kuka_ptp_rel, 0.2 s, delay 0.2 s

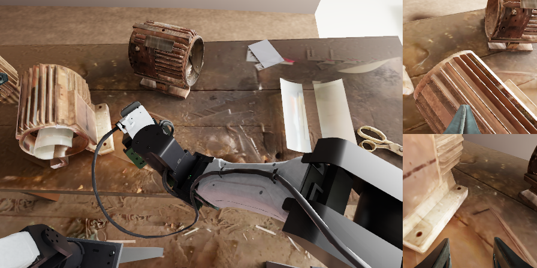R joints 65 125 72 35 15 5, 286 209 97, 62 72 -31, 76 -65 0, 37. L joints 43 78 72 -57 45 46, 300 432 243, 73 -30 -62, -29 -95 12, 0. Camera 52 -1 554, 45 9 -89, 10 -99 -5

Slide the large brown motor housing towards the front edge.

R: PTP_REL {A1 4.49, A2 4.29, A3 8.47, A4 -6.15, A5 8.87, A6 3.51}
R: GRIP(36.0)
L: PTP_REL {A1 3.90, A2 8.36, A3 1.91, A4 -7.13, A5 -2.01, A6 16.34}
